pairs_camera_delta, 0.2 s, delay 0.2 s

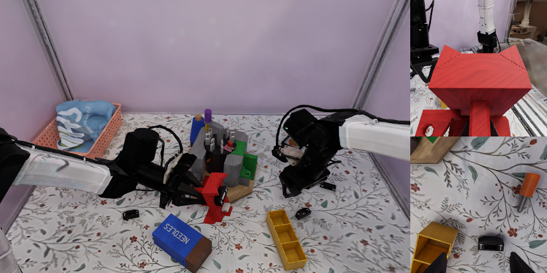R 244 143 736, -10 65 75, 87 -31 38, 61. L 1 138 611, 93 34 -17, -35 61 -71, 14. Camera 679, 0 -76 -65

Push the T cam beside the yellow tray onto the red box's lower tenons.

R: position x=+33 y=+35 z=+2 rotation rx=-8.6 ry=+6.1 rz=-2.2 grip=+1 | L: position x=+0 y=+0 z=+0 grip=-14
